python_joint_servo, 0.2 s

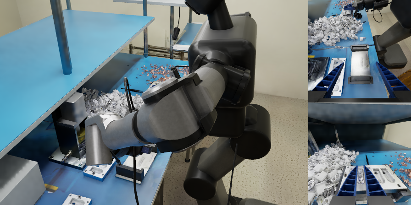R joints 4 -55 66 -125 79 75 19, 318 -238 73, 99 -9 -13, -9 -100 0, 18. L joints -21 104 -47 -111 -29 -54 23, 238 240 111, -5 -74 -67, -100 7 0, 102. Camera -49 917 755, 26 -81 -54, -95 -30 0
right.servo_j([0.073, -0.962, 1.145, -2.179, 1.372, 1.306, 0.326])
right.gripper.move(0.018)
left.servo_j([-0.361, 1.812, -0.814, -1.934, -0.509, -0.936, 0.400])
left.gripper.move(0.102)

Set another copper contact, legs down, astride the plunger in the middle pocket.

right.servo_j([0.083, -0.979, 1.144, -2.223, 1.368, 1.314, 0.301])
right.gripper.move(0.017)
